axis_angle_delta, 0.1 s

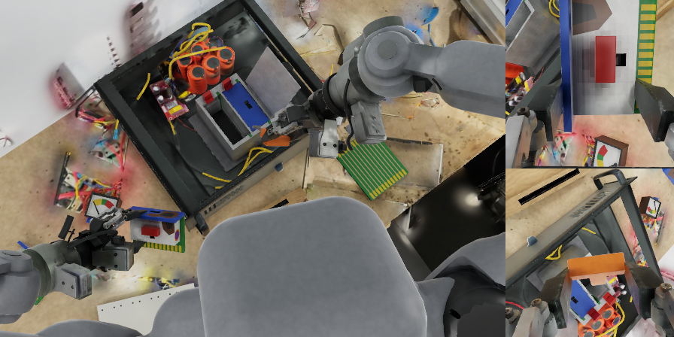R 355 -66 250, 3 51 -86, -2 86 51, 48. L 261 200 168, 34 -60 -72, -82 19 -54, 55. Camera 4 45 1293, 28 -5 -96, -19 -98 0

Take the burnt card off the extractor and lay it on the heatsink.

right position: -1.9 -0.1 -0.9; rotation: 0.12 -0.57 0.81 5.3; gripper: 0.2
left position: -2.3 1.2 -1.2; rotation: 0.47 0.78 0.42 6.5; gripper: 1.5
